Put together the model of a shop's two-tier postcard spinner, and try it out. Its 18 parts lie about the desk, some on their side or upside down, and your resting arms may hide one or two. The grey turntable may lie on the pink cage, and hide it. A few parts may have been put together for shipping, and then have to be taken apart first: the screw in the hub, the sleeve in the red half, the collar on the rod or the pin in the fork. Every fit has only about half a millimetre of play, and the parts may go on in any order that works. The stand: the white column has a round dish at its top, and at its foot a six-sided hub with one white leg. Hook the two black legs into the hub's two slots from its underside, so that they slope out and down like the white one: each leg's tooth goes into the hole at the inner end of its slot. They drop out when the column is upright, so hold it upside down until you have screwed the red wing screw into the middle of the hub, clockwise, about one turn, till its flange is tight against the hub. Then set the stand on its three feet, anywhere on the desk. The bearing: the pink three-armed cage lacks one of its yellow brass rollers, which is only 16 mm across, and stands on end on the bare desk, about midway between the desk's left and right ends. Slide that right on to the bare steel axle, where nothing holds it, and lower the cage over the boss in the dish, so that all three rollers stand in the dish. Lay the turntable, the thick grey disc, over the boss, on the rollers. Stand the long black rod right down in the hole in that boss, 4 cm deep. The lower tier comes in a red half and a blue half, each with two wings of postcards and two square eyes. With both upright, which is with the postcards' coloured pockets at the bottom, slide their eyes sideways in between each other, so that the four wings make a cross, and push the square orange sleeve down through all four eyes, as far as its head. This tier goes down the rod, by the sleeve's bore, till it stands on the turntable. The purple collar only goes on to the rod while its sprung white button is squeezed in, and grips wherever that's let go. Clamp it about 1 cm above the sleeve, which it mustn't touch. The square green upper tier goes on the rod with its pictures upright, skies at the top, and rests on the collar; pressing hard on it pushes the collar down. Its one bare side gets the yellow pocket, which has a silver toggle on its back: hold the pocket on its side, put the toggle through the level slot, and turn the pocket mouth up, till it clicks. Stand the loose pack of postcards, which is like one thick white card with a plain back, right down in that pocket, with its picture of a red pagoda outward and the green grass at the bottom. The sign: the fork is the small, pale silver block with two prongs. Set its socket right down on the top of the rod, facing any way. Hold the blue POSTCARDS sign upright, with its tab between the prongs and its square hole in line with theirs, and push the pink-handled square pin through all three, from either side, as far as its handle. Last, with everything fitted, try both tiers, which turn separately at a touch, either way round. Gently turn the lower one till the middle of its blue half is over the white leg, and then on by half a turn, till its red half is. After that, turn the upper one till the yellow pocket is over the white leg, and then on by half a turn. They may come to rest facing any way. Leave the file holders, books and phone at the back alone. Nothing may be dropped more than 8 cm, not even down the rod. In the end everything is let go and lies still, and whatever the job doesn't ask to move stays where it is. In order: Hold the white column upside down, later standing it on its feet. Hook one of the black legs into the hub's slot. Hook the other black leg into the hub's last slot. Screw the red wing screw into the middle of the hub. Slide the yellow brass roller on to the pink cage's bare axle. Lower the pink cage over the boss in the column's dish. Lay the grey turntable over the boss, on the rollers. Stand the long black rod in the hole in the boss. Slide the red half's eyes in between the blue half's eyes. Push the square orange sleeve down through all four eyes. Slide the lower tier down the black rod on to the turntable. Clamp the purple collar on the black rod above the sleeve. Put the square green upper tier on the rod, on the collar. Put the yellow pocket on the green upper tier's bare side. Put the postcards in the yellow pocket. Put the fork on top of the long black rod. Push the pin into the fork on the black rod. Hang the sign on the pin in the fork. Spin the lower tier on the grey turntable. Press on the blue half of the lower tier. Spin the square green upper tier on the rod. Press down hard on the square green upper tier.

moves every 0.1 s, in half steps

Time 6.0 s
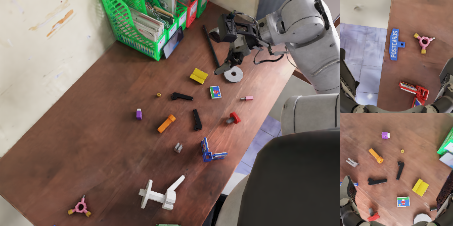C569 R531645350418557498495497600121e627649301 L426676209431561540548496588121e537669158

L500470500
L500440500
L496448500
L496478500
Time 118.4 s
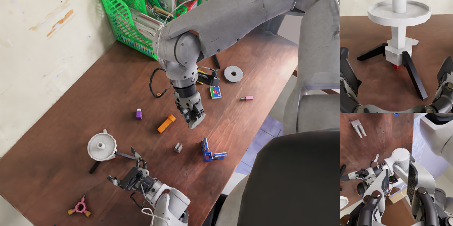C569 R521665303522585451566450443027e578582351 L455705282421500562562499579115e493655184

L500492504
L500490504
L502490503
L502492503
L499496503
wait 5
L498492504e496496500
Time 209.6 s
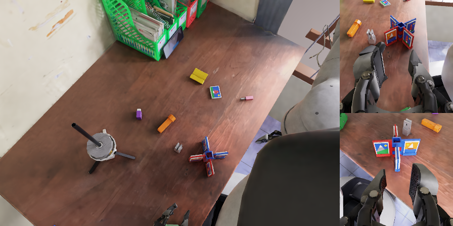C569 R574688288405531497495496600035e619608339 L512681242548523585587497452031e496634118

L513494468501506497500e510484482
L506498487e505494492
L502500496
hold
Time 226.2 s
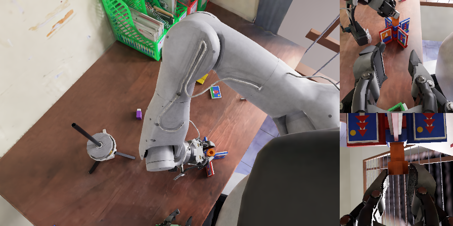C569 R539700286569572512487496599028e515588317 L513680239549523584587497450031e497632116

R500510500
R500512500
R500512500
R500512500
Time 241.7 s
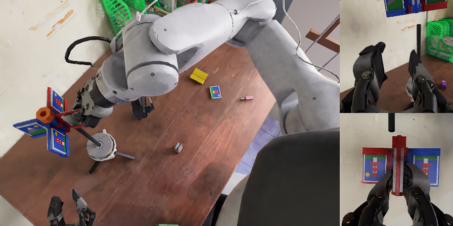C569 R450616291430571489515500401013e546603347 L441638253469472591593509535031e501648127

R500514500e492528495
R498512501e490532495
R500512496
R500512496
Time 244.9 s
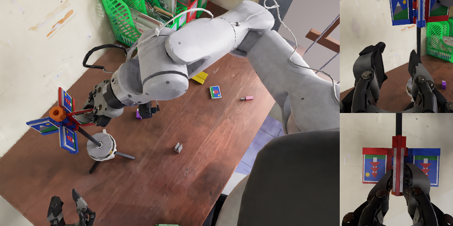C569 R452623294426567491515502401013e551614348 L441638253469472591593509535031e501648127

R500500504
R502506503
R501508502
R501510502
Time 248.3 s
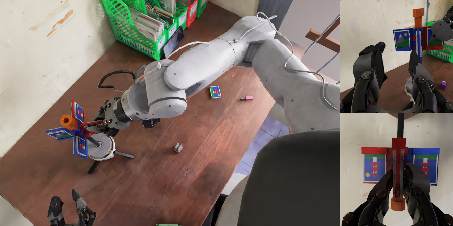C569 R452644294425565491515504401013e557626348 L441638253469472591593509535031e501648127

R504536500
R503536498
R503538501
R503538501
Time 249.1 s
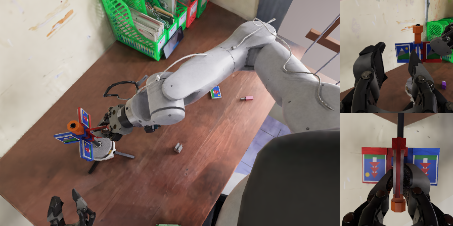C569 R452655294425566492515504401013e560629347 L441638253469472591593509535031e501648127

R504536500
R503536501
R503538501
R504536500
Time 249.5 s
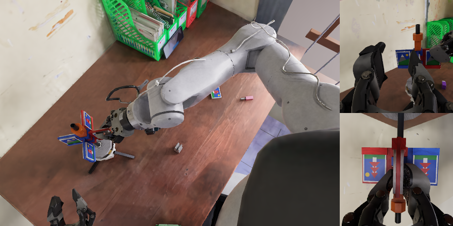C569 R452660294425566492515504401013e561631347 L441638253469472591593509535031e501648127

R503534498
R503524498
R504524500
R502526499
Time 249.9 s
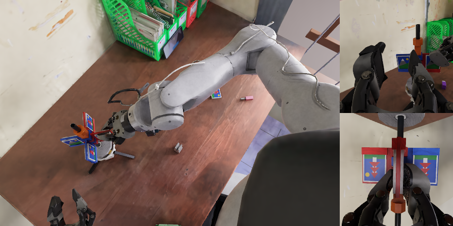C569 R452664294425566492515504401013e562632346 L441638253469472591593509535031e501648127

R502526499
R503524498
R503522498
R503522498
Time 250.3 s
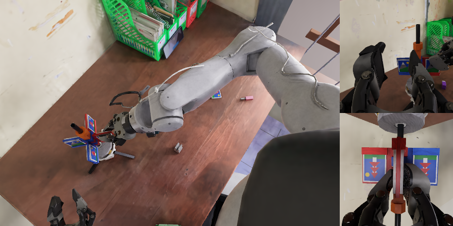C569 R452668294425566492515504401013e563633346 L441638253469472591593509535031e501648127

R502520499
R502518499
R503516498
R503516498
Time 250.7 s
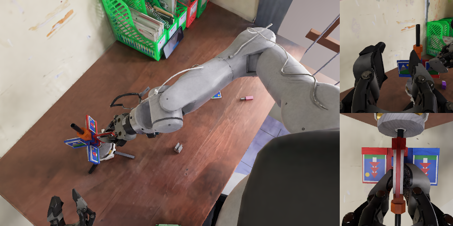C569 R452670294425566492515504401013e563634346 L441638253469472591593509535031e501648127

R502516499
R502516499
R503514498
R503514498
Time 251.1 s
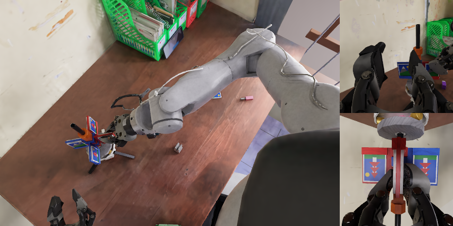C569 R452672294425566492515504401013e563634345 L441638253469472591593509535031e501648127

R503514498
R502516499
R502516499
R503516498
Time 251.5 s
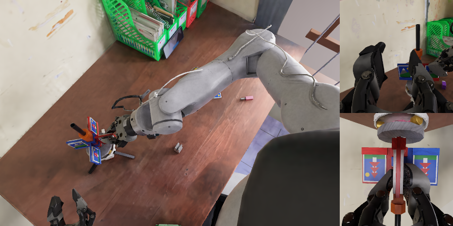C569 R452674294425566492515504401013e564635345 L441638253469472591593509535031e501648127

R503514498
R503512498
R502510499
R502508499
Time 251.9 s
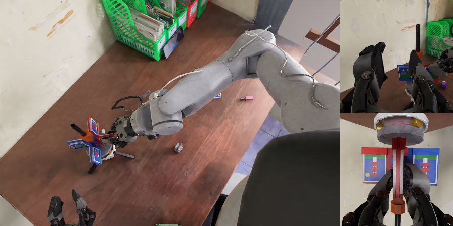C569 R452675294425566492515504401013e564635345 L441638253469472591593509535031e501648127

R503506498
R503506498
R502506499
R502504499
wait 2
R502506499
R502510499501498497490
R502512499
R502510499
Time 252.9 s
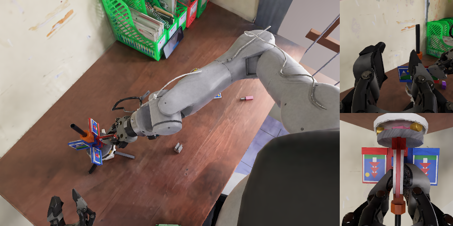C569 R452676294426567491515504401013e564635345 L441638253469472591593509535031e501648127

R502508499
R502510499
R502512499
R502512499499500498490
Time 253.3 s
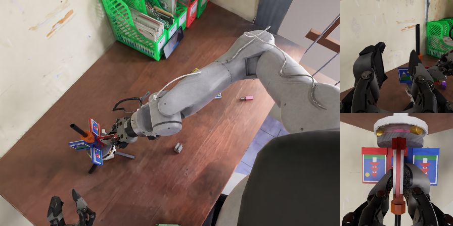C569 R452677294426567492515504401013e564636345 L441638253469472591593509535031e501648127

R503512498
R503508498
R504508500
R500500500
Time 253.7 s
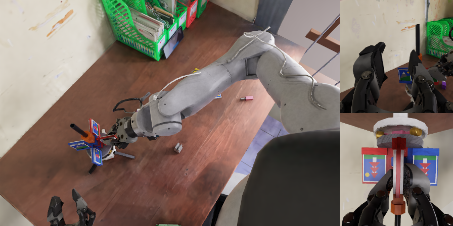C569 R452678294426567491515504401013e564636345 L441638253469472591593509535031e501648127

hold
hold
hold
hold
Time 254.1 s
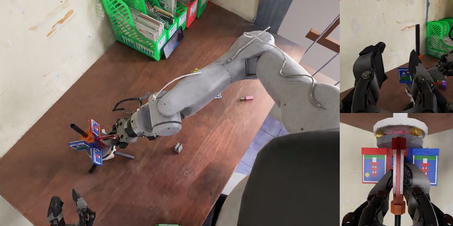C569 R452678294426567491515504401013e564636345 L441638253469472591593509535031e501648127

R500502500500500500534
R500502500501500502534
R498498501501500502527
R498496501499500503508
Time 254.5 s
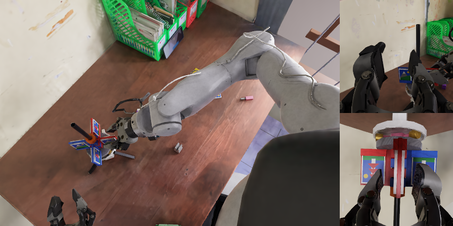C569 R452678294427567491516504401045e564636345 L441638253469472591593509535031e501648127

R498496501
hold
hold
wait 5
R523480503
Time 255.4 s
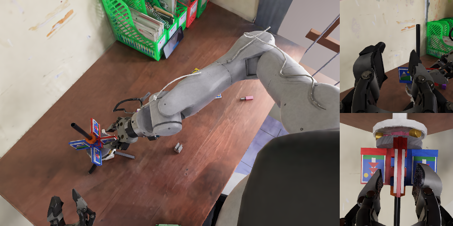C569 R453678294426567491516504401045e565635345 L441638253469472591593509535031e501648127

R545460505
R555452509
R556452510
R535472507
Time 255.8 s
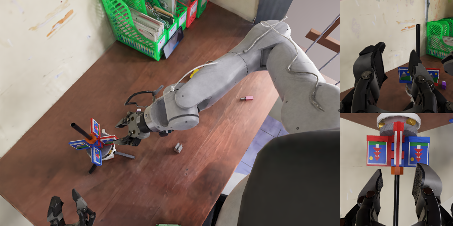C569 R462669295426566491516504401045e572630348 L441638253469472591593509535031e501648127

R512492504
R504502502
hold
hold
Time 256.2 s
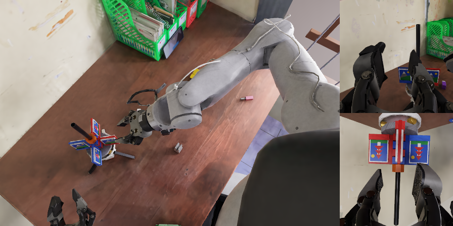C569 R463668296426566491516504401045e573628349 L441638253469472591593509535031e501648127

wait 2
R500466500
R500430500
R494402501
R494402501
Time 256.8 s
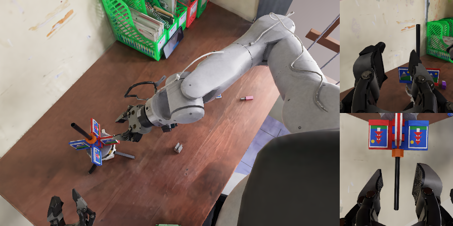C569 R464656296427568491516503401045e571626350 L441638253469472591593509535031e501648127

R494438501
R493472500
R497496499
hold
R496512509501502497500e500504500
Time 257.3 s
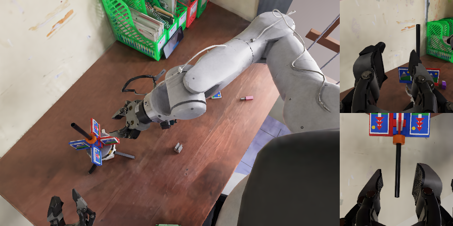C569 R463651296426567491515504401045e571625350 L441638253469472591593509535031e501648127

R491550539499506491500e510512496
R492604575497512483500e526522493
R505656607497516476500e541530491
R530690625498518471500e549530489
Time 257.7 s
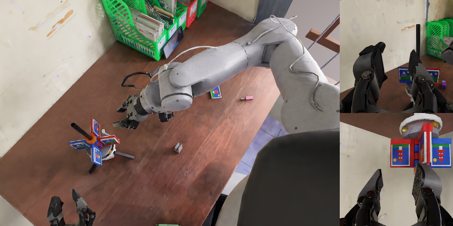C569 R463673311434575495509501400045e575629349 L441638253469472591593509535031e501648127

R557704627499518468500e551526487
R581694617499516468500e549520489
R585660593499514472500e541512491
R563604560500508481500e526506493
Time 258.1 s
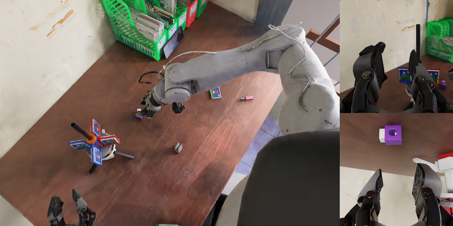C569 R476706331449586500500500400045e583632347 L441638253469472591593509535031e501648127

R530544526500504493500e512502497
R506508510
hold
hold
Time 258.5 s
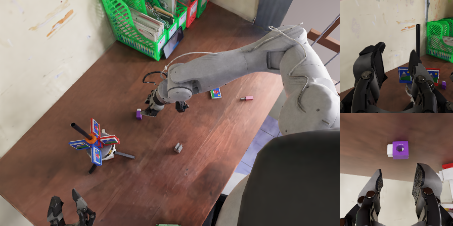C569 R478710333450587500499500400045e585633346 L441638253469472591593509535031e501648127

hold
R493510500500498500522
R486518499500496500522
R481524500500496500514
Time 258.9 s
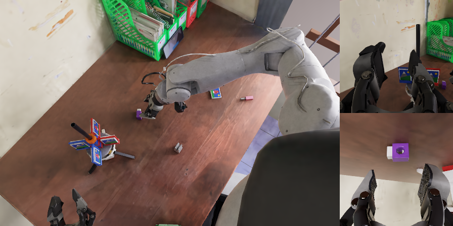C569 R477712333450587500501500400066e583635346 L441638253469472591593509535031e501648127

R479524501
R479524501
R480522498500496500500
R480524498
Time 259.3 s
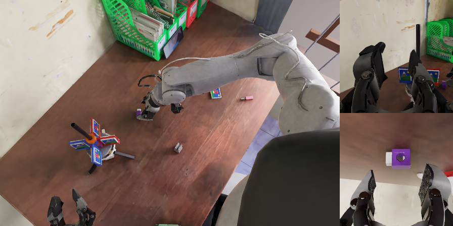C569 R474717333451587499503500400067e580638344 L441638253469472591593509535031e501648127

R481524500
R487518498
R487518498
R483522499
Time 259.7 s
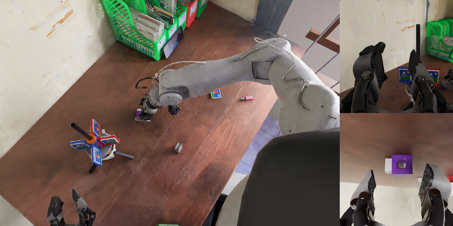C569 R471721334451587499503500400067e577641343 L441638253469472591593509535031e501648127

R486520499
R489514497
R490512499
R492510498
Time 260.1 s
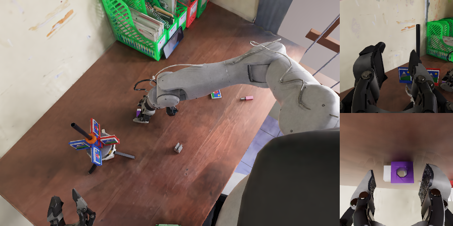C569 R469724333451587499503500400067e575643341 L441638253469472591593509535031e501648127

R494506499
R496502500500500500460
R496500500500500500460
R497500499500500500460
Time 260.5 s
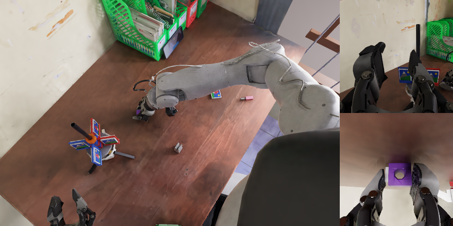C569 R469725333451587499502500400037e575644341 L441638253469472591593509535031e501648127

R499500498500500500463
R500500500500500500464
R500500500500500500464
R500500500500500500464
R500452500
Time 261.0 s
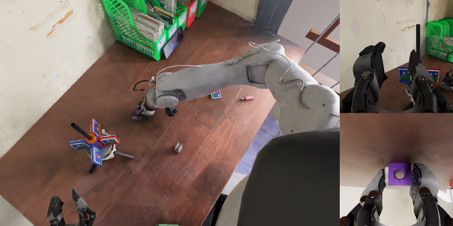C569 R469724333451587498503500400037e575643341 L441638253469472591593509535031e501648127

R500404500
R491420505
R493468507
hold
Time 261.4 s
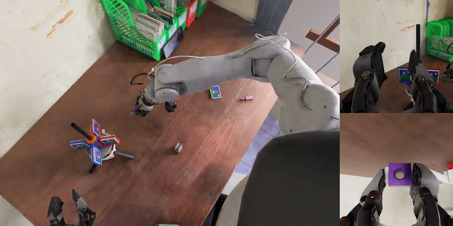C569 R468713333450587499503500400037e576639344 L441638253469472591593509535031e501648127

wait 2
R498498501501500502490e501498502
R489492505505498504490e497498502
R473482510512496509490e489496502
R453468515520494514490e480494503
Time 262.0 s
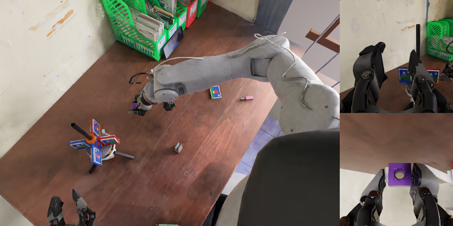C569 R465711335447585503504507400037e575639344 L441638253469472591593509535031e501648127

R439456516523490519490e474492504
R425440516529488524490e470490504
R417426518536486527490e465486505
R406408511540484531490e458482505
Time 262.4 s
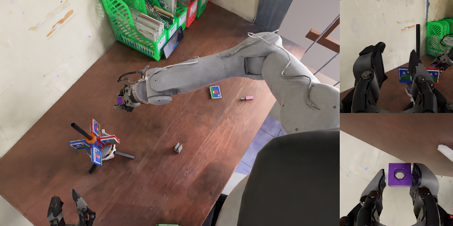C569 R450698339433572516510531405037e568636345 L441638253469472591593509535031e501648127

R398388506544482537490e455476507
R396370496547476539490e452470506
R397352486554474542490e450464507
R400334470556472545490e449458505
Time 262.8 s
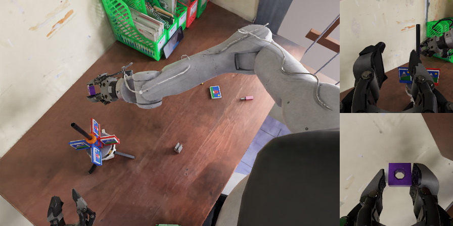C569 R430672338413542525510566425037e559630346 L441638253469472591593509535031e501648127

R409324451559468546490e449452505
R421314433564464550490e452444506
R438314414568462550490e455438504
R458320397572460548490e459432502
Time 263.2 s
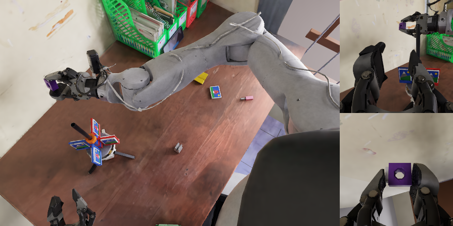C569 R415635323400500509497594465037e550620347 L441638253469472591593509535031e501648127

R476332381573458547490e463426501
R497350373574456544490e468422498
R514376370577456542490e475418497
R527406376580460538490e481418495
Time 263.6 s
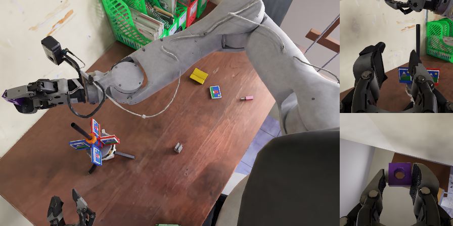C569 R415607297408475470470594514037e545605347 L441638253469472591593509535031e501648127

R539438384581460532490e489416493
R546466399581462528490e496416490
R549490423581466525490e503418489
R549512446581468521490e508420486
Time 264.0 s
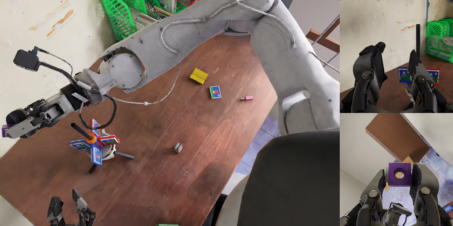C569 R425603277426487434445566550037e544589345 L441638253469472591593509535031e501648127

R547526473578472516490e512424485
R541536498574478513490e517430485
R537538517570482511490e518436484
R533540534565486507490e521442485
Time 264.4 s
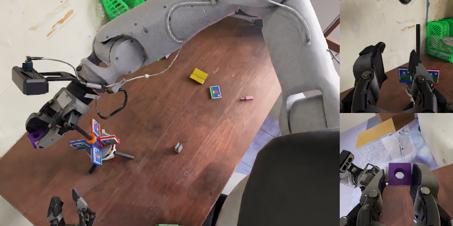C569 R434612276437520425431530565037e547576342 L441638253469472591593509535031e501648127

R527534547559488504490e521448485
R523528552551492504490e521456485
R518520552543496504490e520462487
R517516546533496501490e517470490
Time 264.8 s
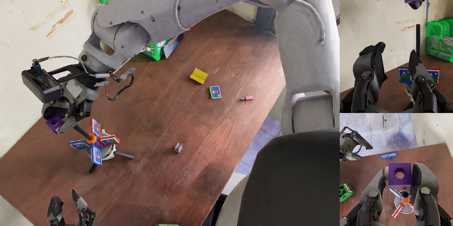C569 R439619286441543432427506568037e551567340 L441638253469472591593509535031e501648127

R512512535525496499490e512480493
R505504523514498501490e507488496
R501500509e503494498
hold
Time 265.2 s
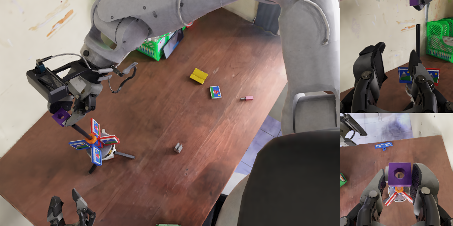C569 R440620289442549435426500567037e552565339 L441638253469472591593509535031e501648127

hold
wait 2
R500506500
R500514500
R500518500
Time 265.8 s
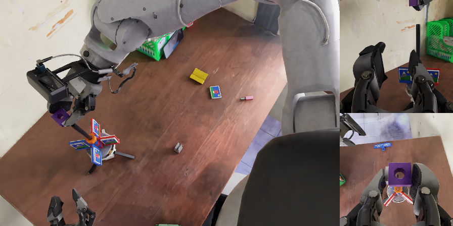C569 R440621289442549436426499567037e552565339 L441638253469472591593509535031e501648127

R502522499
R502520499
R503518501
R503516501
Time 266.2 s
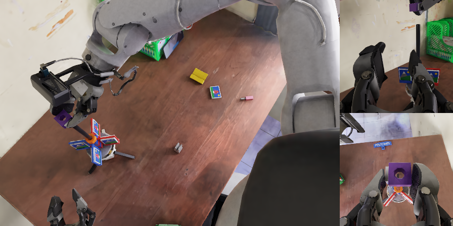C569 R440624290442549436426499567037e551566339 L441638253469472591593509535031e501648127

R502516499
R503514498
R503514498
R502514499
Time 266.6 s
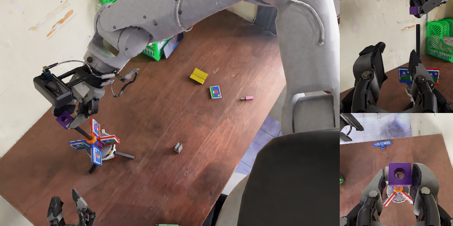C569 R440625289442549436426499567037e551567339 L441638253469472591593509535031e501648127

R502514499
R502514499500502500490
R502514499
R503514498
